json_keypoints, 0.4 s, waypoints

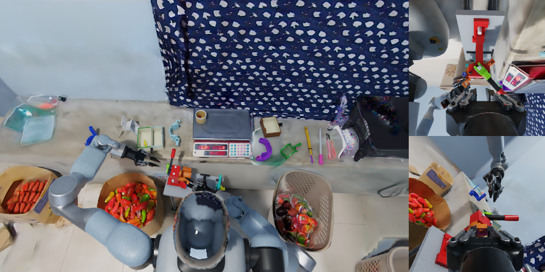R 385 106 102, 49 86 -17, 63 -21 75, 22. L 450 255 153, -12 -89 -45, 99 -13 -1, 22. Camera -88 -12 1334, 52 2 -85, 4 -100 0
{"right": {"points": [326.1, 3.6, 122.0, 371.7, 110.7, 85.8, 397.9, 101.9, 117.4]}, "left": {"points": [464.2, 361.6, 206.8, 471.1, 252.6, 152.9, 429.2, 257.9, 153.4]}}

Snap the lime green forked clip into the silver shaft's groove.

{"right": {"points": [326.9, 2.8, 122.8, 368.2, 111.2, 81.4, 403.1, 99.6, 123.4]}, "left": {"points": [464.2, 361.4, 206.5, 470.4, 252.5, 152.3, 429.4, 257.8, 152.7]}}
